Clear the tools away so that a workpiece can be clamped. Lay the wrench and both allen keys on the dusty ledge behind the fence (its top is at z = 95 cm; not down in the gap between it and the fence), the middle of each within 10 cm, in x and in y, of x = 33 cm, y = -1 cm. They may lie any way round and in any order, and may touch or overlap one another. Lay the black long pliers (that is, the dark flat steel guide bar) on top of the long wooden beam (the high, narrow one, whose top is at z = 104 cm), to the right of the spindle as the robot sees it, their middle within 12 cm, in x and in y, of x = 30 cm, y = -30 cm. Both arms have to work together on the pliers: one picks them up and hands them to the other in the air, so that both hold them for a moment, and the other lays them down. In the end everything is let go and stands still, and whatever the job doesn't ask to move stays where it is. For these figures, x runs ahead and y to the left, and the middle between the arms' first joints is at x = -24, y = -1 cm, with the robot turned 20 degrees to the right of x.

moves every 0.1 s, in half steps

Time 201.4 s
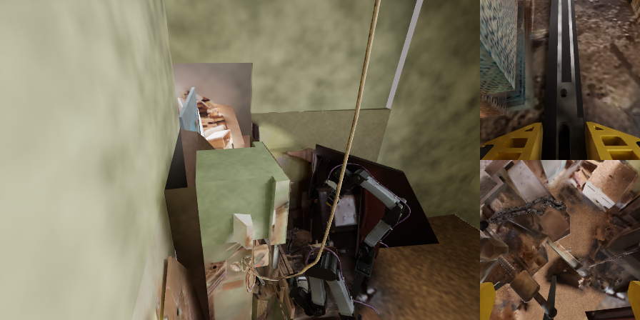C526 R637707529459587529556499583093 L578798445496556583600500505026

L539500472473496477490
L538490470467496479490
L533484471468498481490
L528480477473500484490
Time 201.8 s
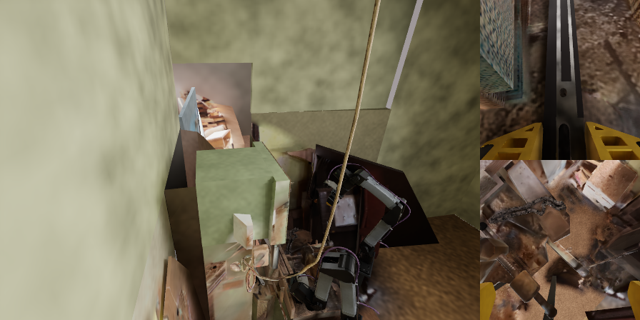C526 R637707529459587529556499583093 L579795443497566575600497506026

L521474484476502489490
L507472496489502498490
L494470509501502504490
L492478510505502504490
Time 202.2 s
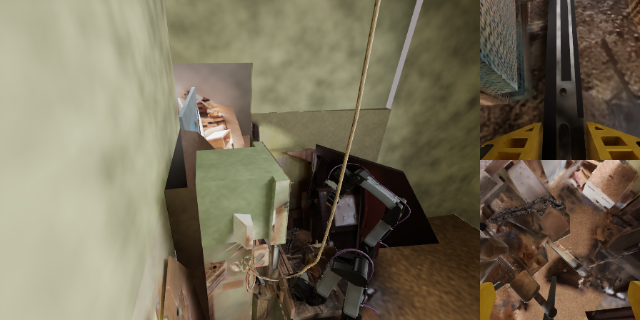C526 R637707529459587529556499583093 L579792443498571570600497507026

L493480512506502506490
L492480510506502506490
L492480510508502504490
L493478512508502504490
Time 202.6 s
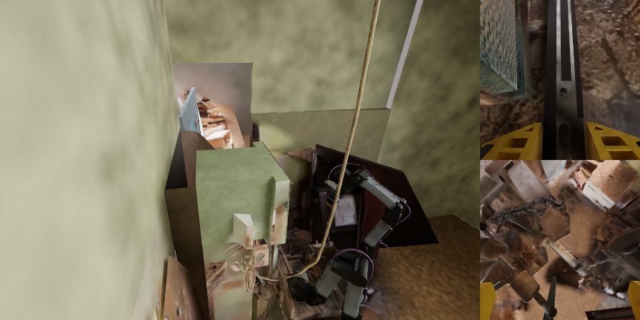C526 R637707529459587529556499583093 L579792443498572570600497507026

L493478512508502504490
L493478512508502504490
L495482511508502504490
L495484511508502504490
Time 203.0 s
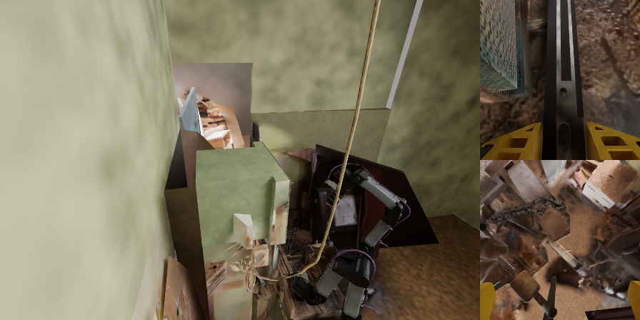C526 R637707529459587529556499583093 L580792442498572569600497507026

L493484512508502504490
L493484512508502504490
L493486512508502504490
L493486512508502504490
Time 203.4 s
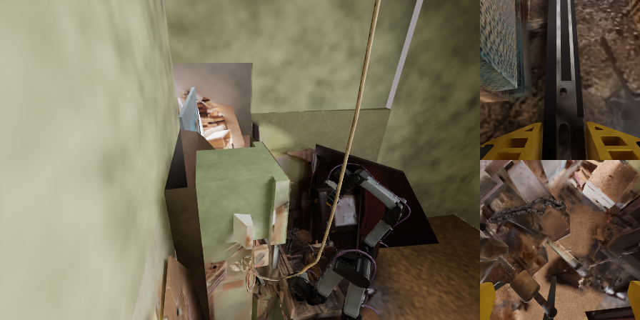C526 R637707529459587529556499583093 L580792442498572569600497507026

L493486512508502504490
L493486512508502504490
L493488512508502504490
L495488511508502504490
L495488511508502504490
L495488511508502504490
L495488511508502504490
L494488509508502504490
L494490509507502503490
L497492507506502501490
L499494506
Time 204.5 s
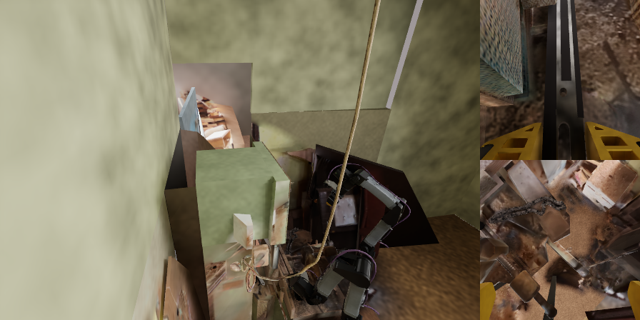C526 R637707529459587529556499583093 L579791443496571570600499507026

L501494504
L501496504
L499496503
hold
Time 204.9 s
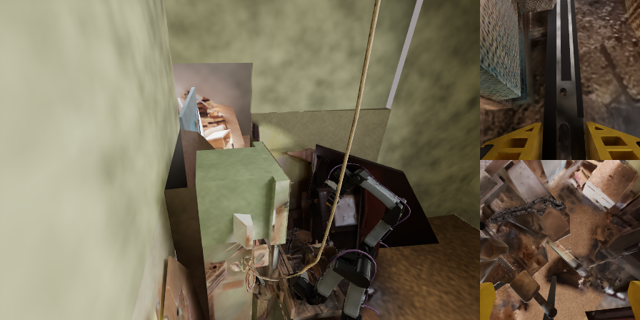C526 R637707529459587529556499583093 L579790443497570571600498506026

hold
hold
hold
L511500483502504496490
L526500466503506493490
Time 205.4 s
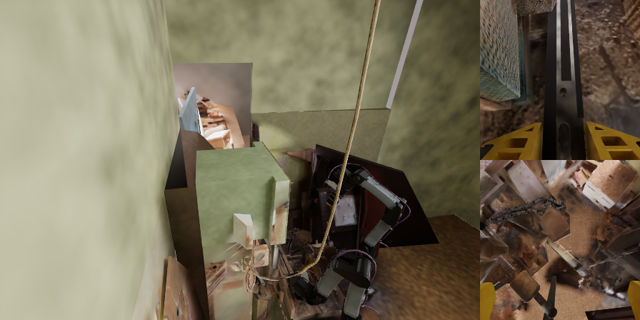C526 R637707529459587529556499583093 L579790443498570571600498506026

L529500457503506493490
L536506452500508493490
L546516453497510488490
L549516455496510486490
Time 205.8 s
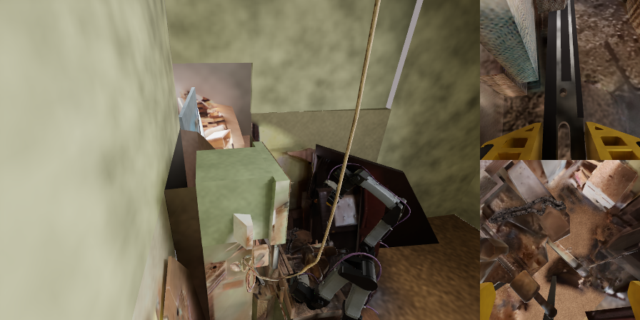C526 R637707529459587529556499583093 L577787439495567574600500507026

L549516458496508486490
L550514460497508485490
L551514461497508485490
L552514463499508484490
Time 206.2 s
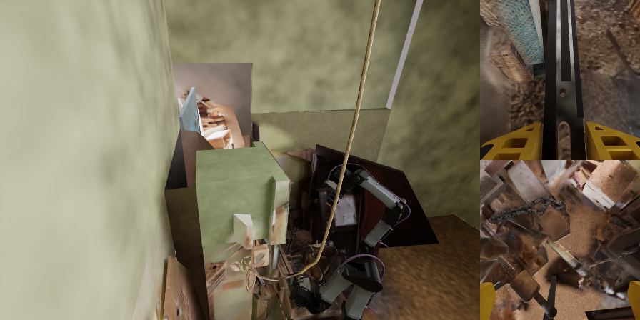C526 R637707529459587529556499583093 L576787434493567574600503507026

L550512467499508484490
L548510468501508483490
L548508471501510483490
L546506472501510483490
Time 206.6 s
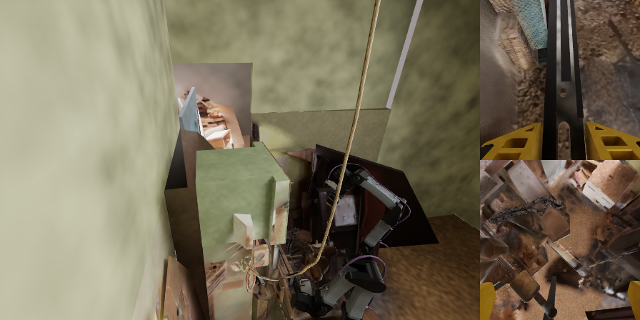C526 R637707529459587529556499583093 L576787428491568573600505507026

L546504475502508482490
L544502476502508482490
L545500477504506481490
L545502477504506478490
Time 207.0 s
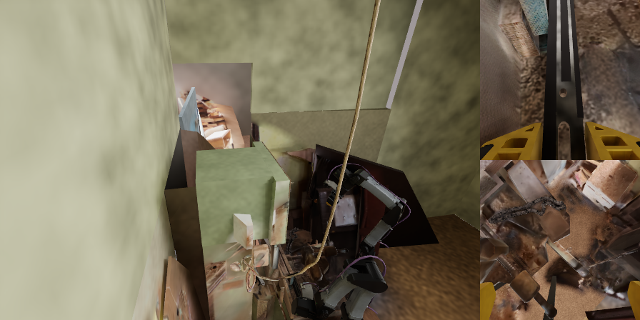C526 R637707529459587529556499583093 L576786425491568573600507507026

L545500482504508481490
L546498486504510481490
L549496494505514482490
L551496497504516481490
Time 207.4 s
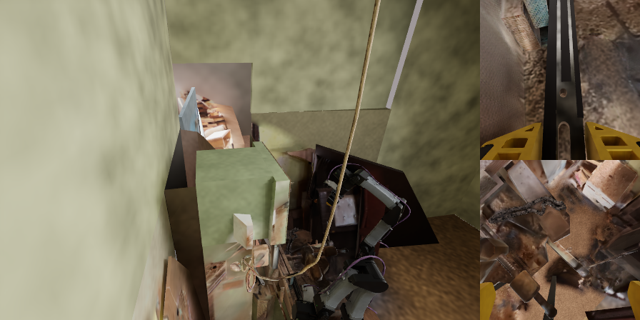C526 R637707529459587529556499583093 L575786421490568572599510503026

L553496501506516479490
L559496502504516478490
L563496501503516476490
L566496502503516476490
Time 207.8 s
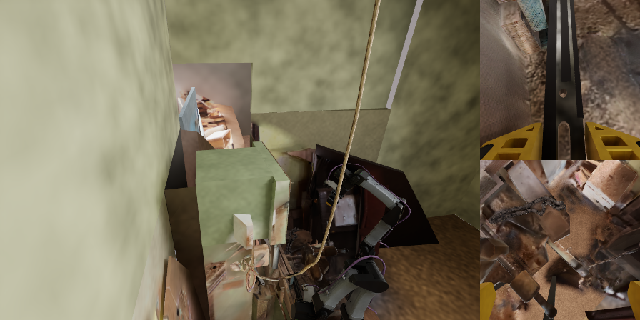C526 R637707529459587529556499583093 L575785421492569572599516497026

L568496498501516473490
L569496495500516471490
L573496490496516469490
L578496487495516467490
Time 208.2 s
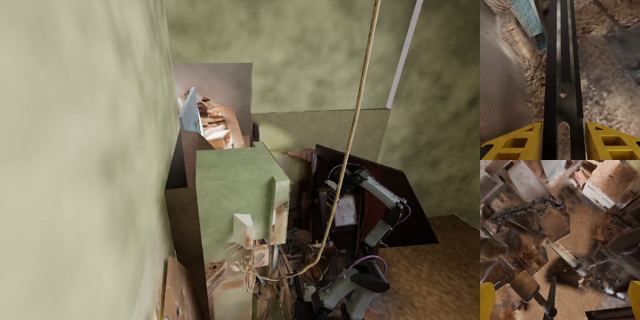C526 R637707529459587529557499582093 L575783421494569572598519491026

R483516475495472496461 L584492482494514463490
R468534449490444492461 L590486481493514457490
R448546419487410492478 L597472479494508448490
R435558399483390492500 L601458478496504443490
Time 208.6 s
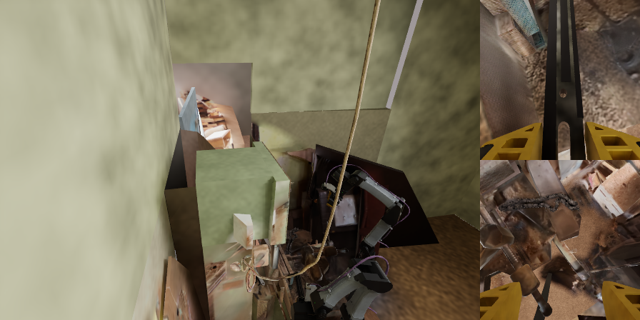C526 R634709526457587522541497591055 L576780418496572570597520485026

R431560385482376498500 L601438486503492433490
R430558376479368504500 L602424497511486426490
R432554372478368514500 L593404532528478419490
R434550371476370521500 L583386563544472415490
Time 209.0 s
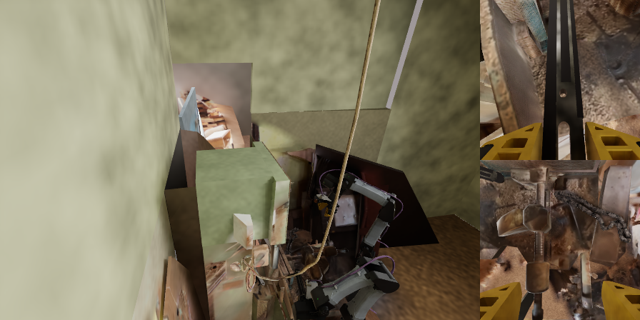C526 R621719509456588485474504597054 L576768416497571571599512492026

R435546373473374532500 L570384595551482428490
R431542375472378540500 L558386615552494441490
R429540379469386547500 L570402634538516456490
R425536384466394554500 L574418643522532471490
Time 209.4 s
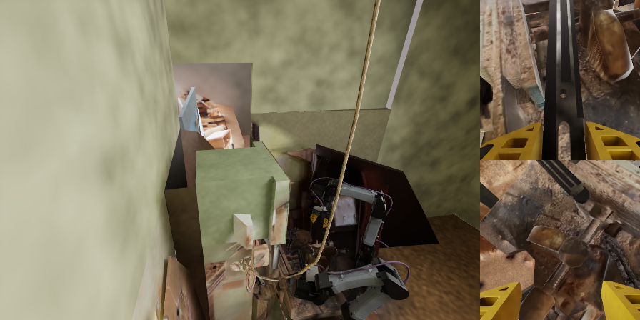C526 R612726495463581455429506570054 L580755431504558581600505492026

R432538398467414551500 L571442635503536479490
R441542412468432545500 L558462623491528482490
R462544432476458528500 L540484589483514485490
R473544448481476515500 L524504565478506488490
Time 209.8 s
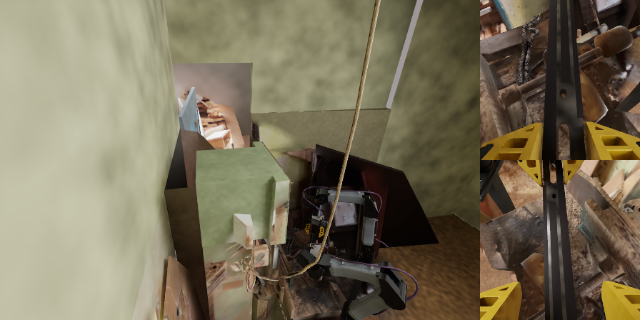C526 R603735483470569434408497538054 L592745453525554580594505467026

R491532465484492501500 L517516532479500490490
R503524476486500493500 L511518512483500492490
R507514481484502491500 L501514502487498494490
R507506481484500491500 L498512501489498495490
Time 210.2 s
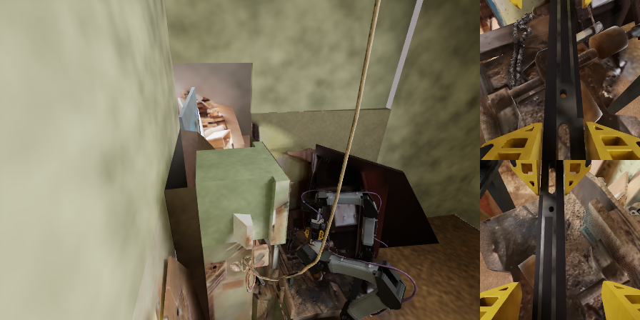C526 R602739481471568433407496535054 L595745457528558577594502465026

R505502482486500493500 L498512501489498495490
R505500482486500493500 L498512501489500495490
R505502482486500493500 L498512501491500494490
R505502482486500493500 L498510501491500494490
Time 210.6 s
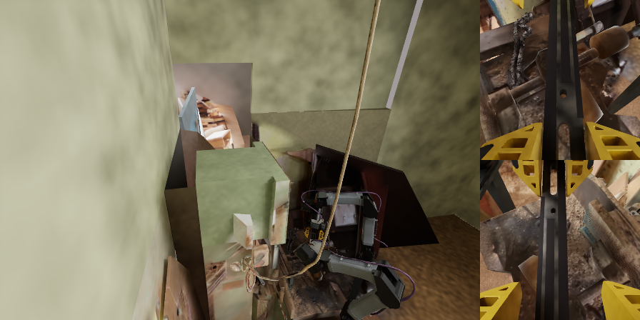C526 R602739481471568432407496535054 L594746457528558576594501465026

R505502482487500494500 L501510497491500494490
R506502487488500493500 L504508495492500496490
R505500489492500496500 L506506494495500496490
R506498494495500496500 L507506496
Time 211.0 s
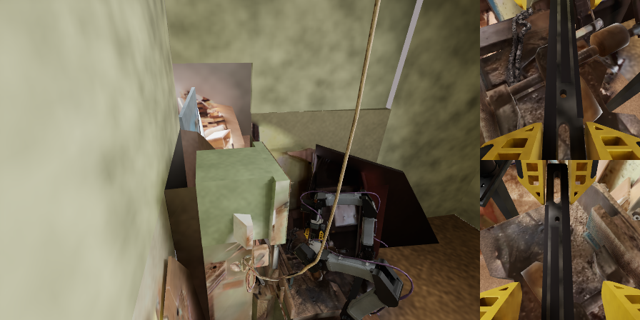C526 R602740479472565429406498535054 L594746457528560575594500465026

R507498496 L505504497
R506500498 L503502498
R506500498
R504500499
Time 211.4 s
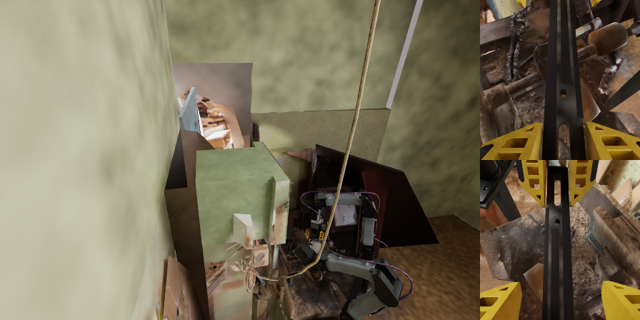C526 R602739479473564429406500535054 L594746457529560574594498465026

hold
hold
hold
hold
R494512499496500505500
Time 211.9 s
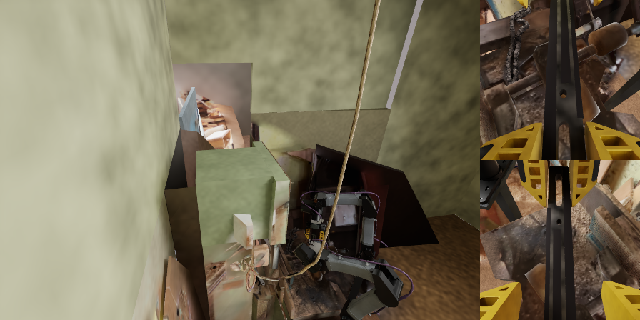C526 R602739479473564428406501535054 L594746457529560574594498465026

R489524498492500510500
R485532496490500514500
R477530498492500520500
R475530502493500522500
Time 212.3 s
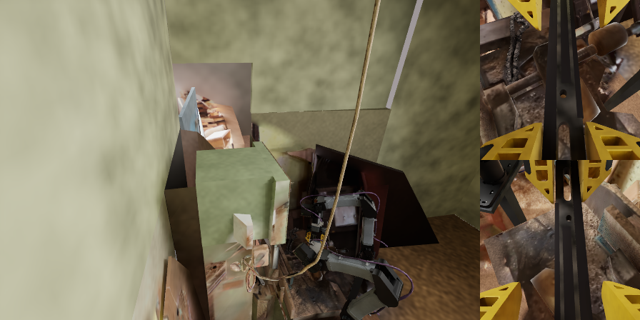C526 R604745476474560424407505535054 L594746457529560574594498465026

R473530503493500519500
R475528502497500517500
R478524503500500514500
R483514504502500511500
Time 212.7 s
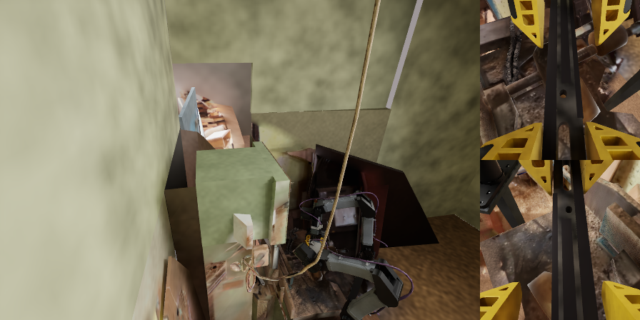C526 R604749475473557422407505536054 L594746457529560574594498465026

R485508503502500511500
R485504503501500509500
R486502504501500509500
R485500503501500509500
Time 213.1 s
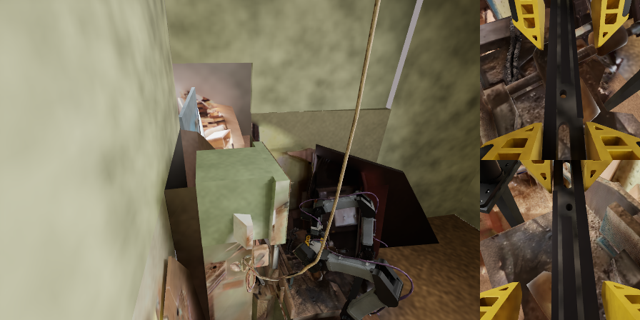C526 R604750475473557422407505536054 L594746457529560574594498465026

R486500504503500508500
R484500506503500508500
R486500504503500508500
R489500502502500506500
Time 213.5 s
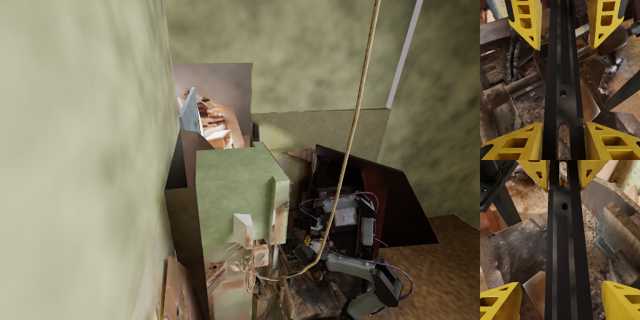C526 R603750476472557423407502536054 L594746457529560574594498465026

R492498503
R496498501
hold
hold
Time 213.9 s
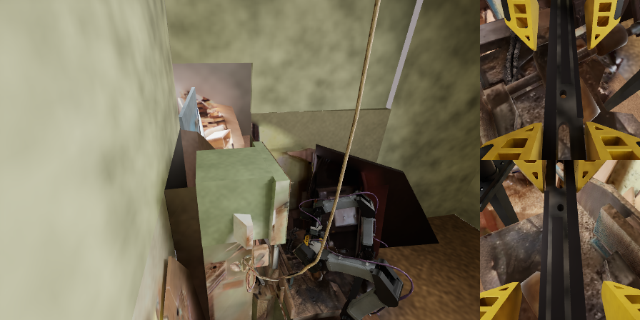C526 R602750476471557423407501536054 L594747457529560574594498465026

hold
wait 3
R500498500500500500460
R500498500500500500460
R500498500500500500464
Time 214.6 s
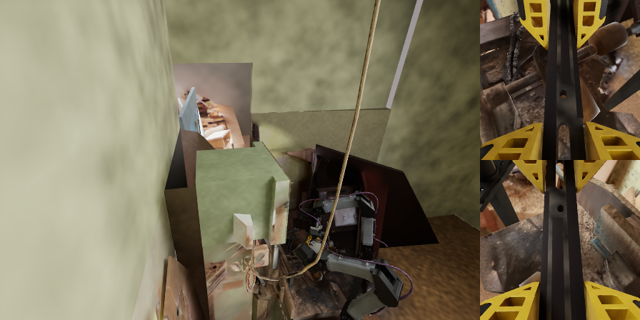C526 R602750476471557423407501536026 L594747457529560574594498465026

R500498500500500500475
R500498500500500500474
R500498500500500500474
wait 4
L500500500500500500533
L500500500500500500533
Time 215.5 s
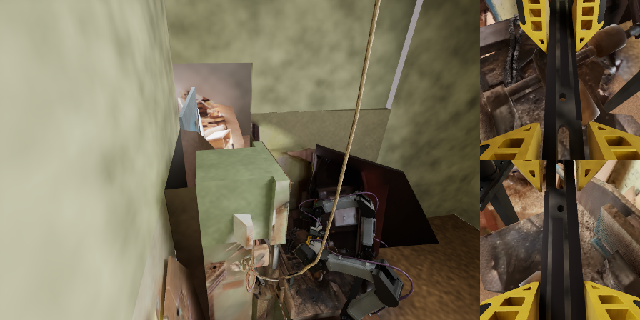C526 R602751476472558424407502535026 L595745458530557576593500464043

L499502498497500499527
R497484495494500506490 L493526490484494498500
R496476493493500507490 L497516473468484492500
R496476493491500508490 L503496462458476487500
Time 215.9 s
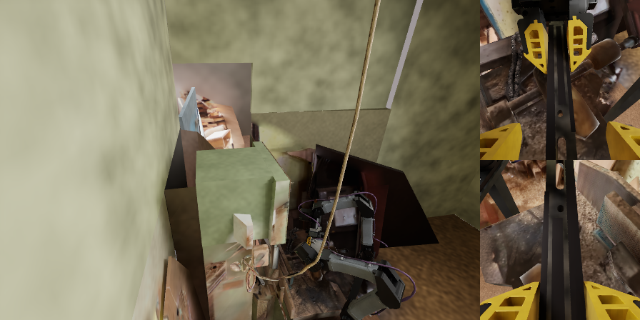C526 R602753477473561425407503535026 L596741458531554578593500463057

R468470538502530511490 L496498443441436491500
R437464583512560511490 L490512423428400497500
R411450634515598512490 L490544408440368499500
R397440677515626512490 L476572403457344500500
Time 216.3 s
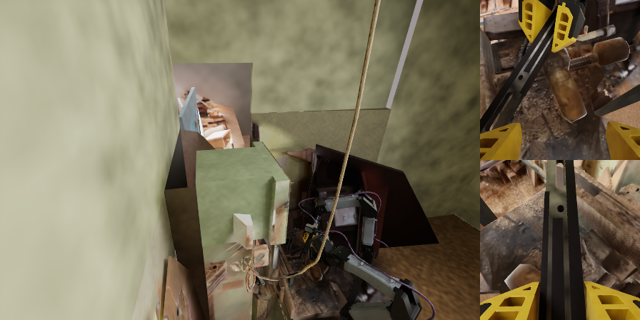C526 R596751486455562436420504559026 L602736452507568573600496494057

R399446695509642511490 L480592408474358501500
R404450703507648510490 L476578425490376507500
R418460687504640509490 L476554446499408513500
R430460676508632512490 L475534462503434515500
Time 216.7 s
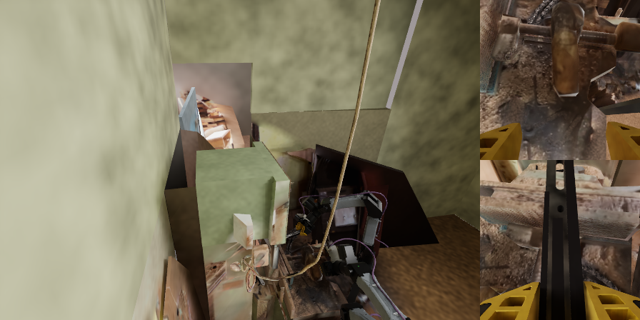C526 R588752506433568470471513595026 L611746444484572567595493530057

R432456661513618516490 L471526474500458514500
R431456652517608518490 L475526481494478516500
R427452650520604523490 L470522484492484517500
R421448651521604524490 L468518485492484517500
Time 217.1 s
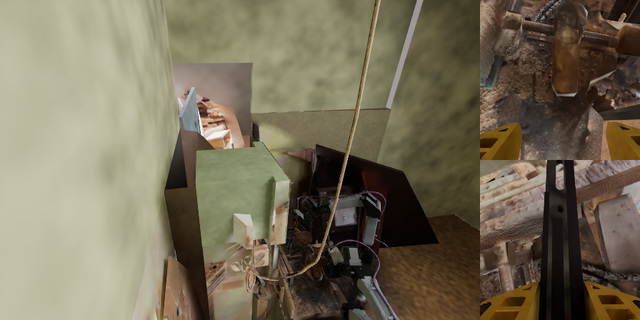C526 R586756519434575497517518597026 L613747443482571568594492534057

R411440655526604528490 L464518486492482517500
R404424662532606534490 L464518486492482517500
R399426670535610532490 L463518484492482517500
R399432673538614528490 L463518484492482517500
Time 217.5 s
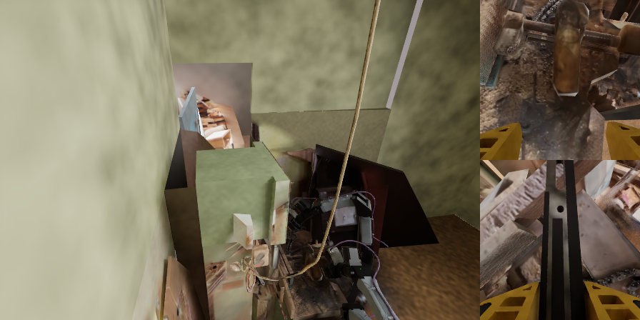C526 R577761530443580520553518583026 L612747443480572567594493535057

R388444675541618526490 L467514486494484516500
R391456671540622521490 L471508488496486515500
R397464655540610521490 L476504492498488511500
R408464640540598521490 L481500493498492508500
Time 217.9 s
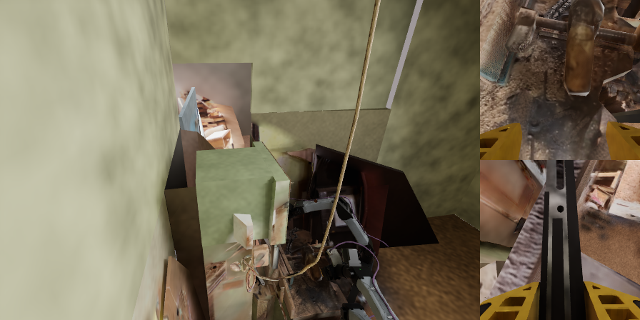C526 R556766544456579542582516555026 L609749442474572565592498539057

R430458619540578521490 L487500494499494506500
R443456603542564520490 L492500496
R466460585542550516490 L496500498
R473464575542540513490
